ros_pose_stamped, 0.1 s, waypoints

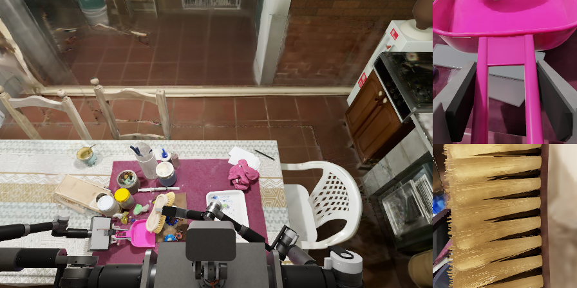R 355 255 105, 29 80 -52, -17 58 80, 66. L 253 441 43, 15 -76 -63, -99 -13 -8, 32. Camera -85 -9 1349, 56 0 -83, 0 -100 0
right_pose: {position: {x: 0.3551, y: 0.2547, z: 0.1051}, orientation: {x: -0.006, y: 0.872, z: 0.459, w: 0.169}}
right_gripper: {position: 0.0658}
left_pose: {position: {x: 0.2528, y: 0.4412, z: 0.0428}, orientation: {x: 0.666, y: -0.609, z: 0.345, w: 0.258}}
left_gripper: {position: 0.0320}

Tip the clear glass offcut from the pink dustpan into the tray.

right_pose: {position: {x: 0.3541, y: 0.2587, z: 0.0995}, orientation: {x: -0.005, y: 0.871, z: 0.462, w: 0.168}}
right_gripper: {position: 0.0544}
left_pose: {position: {x: 0.2518, y: 0.4380, z: 0.0457}, orientation: {x: 0.665, y: -0.607, z: 0.348, w: 0.261}}
left_gripper: {position: 0.0218}
